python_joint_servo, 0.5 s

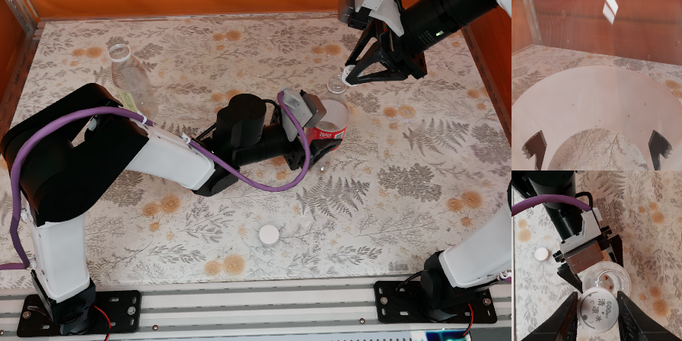R joints 14 91 105 -90 -37 -67, 273 -148 291, 6 63 -77, 99 -13 -2, 28. L joints -52 112 51 51 17 4, 287 -133 131, 35 -92 -18, -93 -36 0, 69. Camera -126 4 708, 49 -1 -87, -3 -100 -1
right.servo_j([0.236, 1.591, 1.832, -1.579, -0.648, -1.162])
right.gripper.move(0.028)
left.servo_j([-0.904, 1.959, 0.883, 0.896, 0.302, 0.063])
left.gripper.move(0.069)

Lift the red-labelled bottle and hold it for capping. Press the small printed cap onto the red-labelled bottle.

right.servo_j([0.287, 1.588, 1.775, -1.445, -0.621, -1.060])
right.gripper.move(0.017)
left.servo_j([-0.904, 1.959, 0.884, 0.894, 0.303, 0.063])
left.gripper.move(0.058)
